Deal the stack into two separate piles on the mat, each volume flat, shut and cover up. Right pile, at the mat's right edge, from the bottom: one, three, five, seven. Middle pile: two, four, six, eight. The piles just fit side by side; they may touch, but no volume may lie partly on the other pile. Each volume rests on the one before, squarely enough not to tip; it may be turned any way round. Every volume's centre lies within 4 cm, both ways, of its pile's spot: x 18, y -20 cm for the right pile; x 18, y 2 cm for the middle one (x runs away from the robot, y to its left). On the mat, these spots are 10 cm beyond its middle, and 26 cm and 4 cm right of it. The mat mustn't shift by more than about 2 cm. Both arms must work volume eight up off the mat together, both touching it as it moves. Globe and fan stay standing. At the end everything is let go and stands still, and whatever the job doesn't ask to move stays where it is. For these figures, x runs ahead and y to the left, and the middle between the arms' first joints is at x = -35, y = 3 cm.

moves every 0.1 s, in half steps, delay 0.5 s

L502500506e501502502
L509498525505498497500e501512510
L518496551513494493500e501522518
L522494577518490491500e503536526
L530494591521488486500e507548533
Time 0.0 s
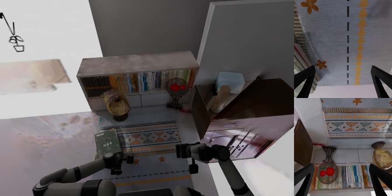C545 R548708354490583555401496487089e599706274 L447765349503600498506498400090e393677295

L534488607526484481500e507556535
L533482618527478478500e512566536
L526476623529470476500e516576537
L518474625528466472500e521584532
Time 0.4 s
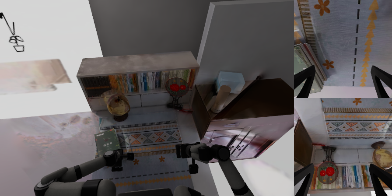C545 R548708354490583555401496487089e599706274 L448763358506600507510506401090e393681297

L503474621525460469500e524588527
L482476614524454465500e528590520
L462482601519450464500e530592513
L439496582516446465500e535590505
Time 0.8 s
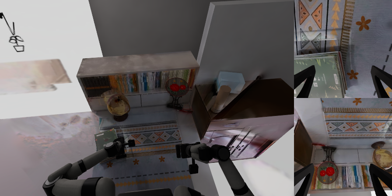C545 R548708354490583555401496487089e599706274 L452758384516594530528525407090e395692304

L422512564509442464500e537588499
L408528543505442464500e540584494
L400544522501444465500e540580487
L401558501498446468500e539572484
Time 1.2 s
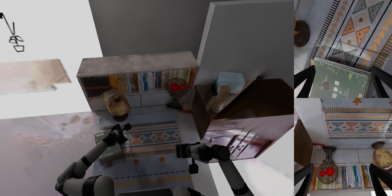C545 R548708354490583555401496487089e599706274 L447750409521581554561532428090e400709308

L407568485494450470500e539562482
L421568475493456475500e535552483
L435562472492464479500e529542484
L456550474494474483500e524530488
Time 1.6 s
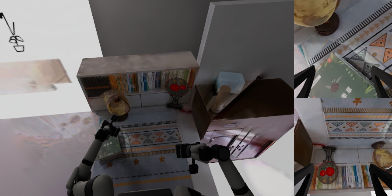C545 R548708354490583555401496487089e599706274 L426751420513572568591518462090e406724307

L477532483497486488500e514518492
L496514493498496494500e507510496
L504506499
hold
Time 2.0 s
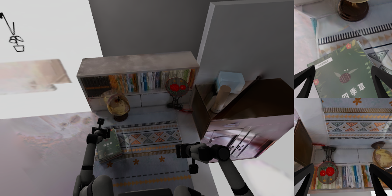C545 R548708354490583555401496487089e599706274 L407763416503573568600502493090e412734304

hold
hold
hold
hold
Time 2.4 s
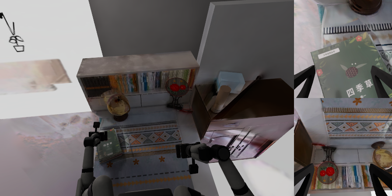C545 R548708354490583555401496487089e599706274 L404766414502574567600498499090e414737303

hold
hold
Re500500500
R499502502499502502500e501500502
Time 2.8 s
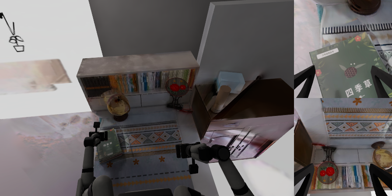C545 R548708354490583555401496487089e599706274 L404767414503574567600497499090e414737303

R498506507498504507500e501502502
R499510511494506510500e501502504
R496510516493506512500e502502508
R495510520491508515500e503504510
R494510524492510519500e503504510
R493512527493512520500e502506508
R493516529490512523500e503508510
